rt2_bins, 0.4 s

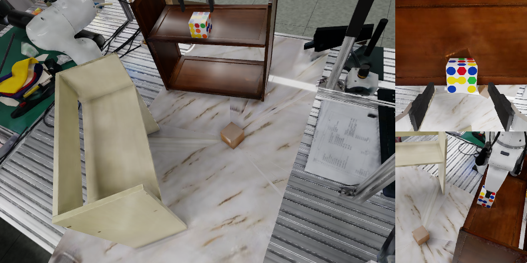R 470 142 357, 0 0 -100, 99 17 0, 84. Camera 857 -445 771, -38 40 -84, 88 45 -18

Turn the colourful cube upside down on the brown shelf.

0 130 126 104 128 128 128 0
